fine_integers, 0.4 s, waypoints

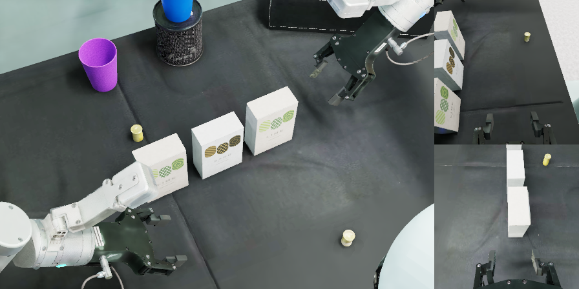R 544 -183 116, -6 67 -74, 100 9 0, 54. L 392 133 93, 2 -77 -64, -100 -2 0, 57. Camera 6 207 961, 50 -19 -85, -36 -93 0
54364,-18300,11610,-16960,-18610,-6592,5370,39234,13284,9270,17229,-16814,8055,5705

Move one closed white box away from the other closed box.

53921,-19446,12209,-16998,-18621,-6605,5356,39198,13271,9206,17269,-16768,8070,5720
